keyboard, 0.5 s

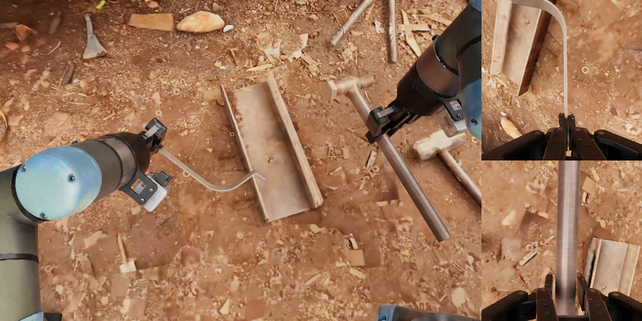R 237 709 359, -26 96 -7, -87 -27 -42, 31. L -167 692 329, 14 83 54, -66 48 -58, 3. Camera 867, -2 92 40, 100 2 0

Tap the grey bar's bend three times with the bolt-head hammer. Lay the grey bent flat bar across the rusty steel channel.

R> a13 f1 s7 k3 q7 j9 x31 L> d28 f1 s2 i8 q3 l1 x3
